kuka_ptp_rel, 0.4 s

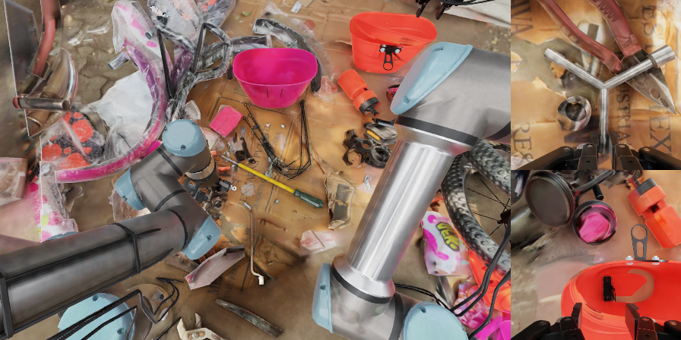R joints 69 -37 29 -82 -90 -12, 816 -475 217, -1 0 -100, 16 99 0, 50. L joints 46 -89 142 -143 -90 -25, 339 152 16, 0 0 -100, 33 94 0, 15. Camera 84 -6 764, 39 4 -92, 2 -100 -3

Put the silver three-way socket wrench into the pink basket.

L: PTP_REL {A1 0.15, A2 -6.34, A3 -4.58, A4 9.65, A5 0.98, A6 -2.50}
L: GRIP(0.0)
